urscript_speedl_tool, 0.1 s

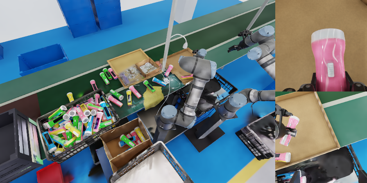R 841 771 1008, -8 88 47, 98 -2 19, 87. L 627 1097 1198, 6 88 46, 99 0 -13, 42. Camera 1186, 0 81 59, 100 0 0

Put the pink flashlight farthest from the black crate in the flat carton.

speedl(in_tool([0.000, 0.000, 0.000, 0.00, 0.00, 0.00]), a=5) # right
rq_move(1) # right
speedl(in_tool([-0.021, 0.002, 0.041, 0.00, 0.00, 0.00]), a=5) # left
rq_move(249) # left
